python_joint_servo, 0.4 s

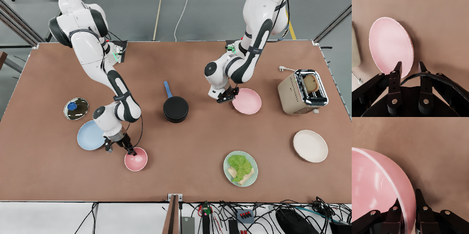R joints 30 48 -7 -95 51 170 38, 732 -245 26, 44 26 -86, -74 -44 -51, 14. L joints -53 13 17 -138 30 125 -61, 382 377 77, 1 56 -83, 4 -83 -56, 37. Camera 822 26 940, -33 -1 -94, 0 100 -1
right.servo_j([0.522, 0.838, -0.122, -1.658, 0.890, 2.974, 0.655])
right.gripper.move(0.014)
left.servo_j([-0.932, 0.219, 0.293, -2.408, 0.525, 2.189, -1.065])
left.gripper.move(0.037)

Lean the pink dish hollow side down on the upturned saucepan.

right.servo_j([0.521, 0.838, -0.122, -1.658, 0.890, 2.974, 0.655])
right.gripper.move(0.000)
left.servo_j([-0.906, 0.218, 0.296, -2.407, 0.496, 2.213, -1.007])
